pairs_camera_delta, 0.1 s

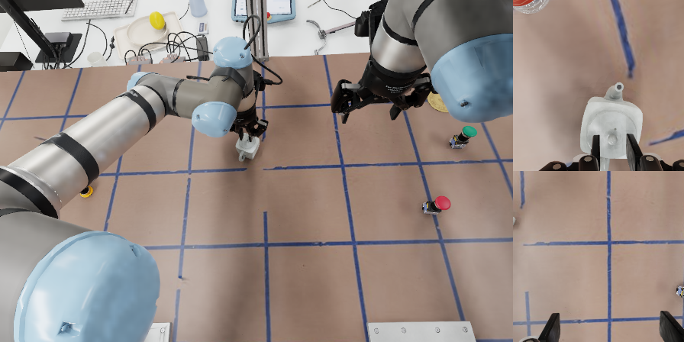R 212 -102 533, 10 35 93, 100 -5 -9, 88. L -30 -103 829, 6 41 91, 96 23 -16, 26. Camera 810, -5 -41 -91

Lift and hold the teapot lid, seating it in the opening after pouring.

L: position x=+0 y=+1 z=+2 rotation rx=-0.1 ry=+0.0 rz=+0.0 grip=-1
